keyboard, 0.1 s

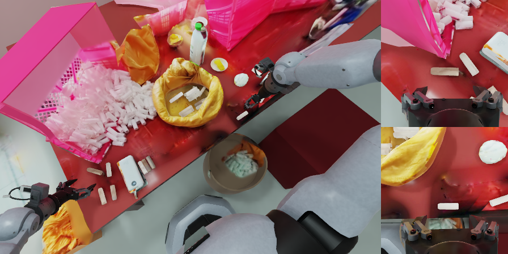R 280 754 430, -10 98 14, 82 0 58, 84. L -457 847 94, 14 85 50, 98 -3 -22, 90. Camera 907, 0 92 39, 100 0 0

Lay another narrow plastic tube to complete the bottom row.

L> d1 r1 w11 e1 j1
